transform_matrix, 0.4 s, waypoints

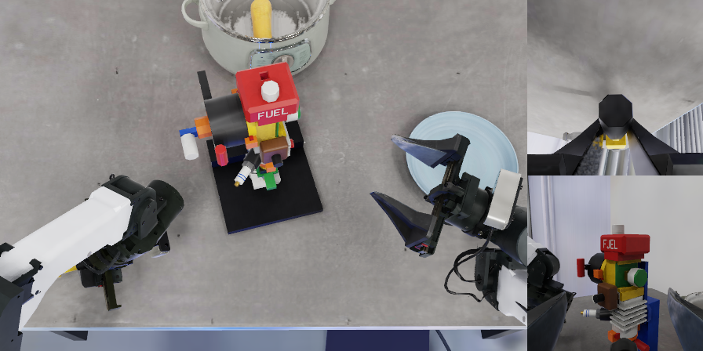R 280 -159 270, 42 88 21, 91 -42 -2, 79. L 225 288 55, 0 62 -79, -96 -22 -17, 19. Camera 2 6 878, 41 -1 -91, -2 -100 0
right matrix: -0.072 0.907 0.416 0.280 -0.200 -0.422 0.884 -0.159 0.977 -0.020 0.212 0.270; gripper: 0.079
left matrix: 0.277 -0.961 0.001 0.225 -0.755 -0.217 0.619 0.288 -0.594 -0.172 -0.786 0.055; gripper: 0.019

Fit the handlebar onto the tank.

right matrix: -0.074 0.906 0.416 0.279 -0.198 -0.423 0.884 -0.159 0.977 -0.017 0.211 0.270; gripper: 0.080
left matrix: 0.689 -0.690 0.221 0.255 -0.702 -0.560 0.440 0.247 -0.180 -0.458 -0.871 0.100; gripper: 0.000
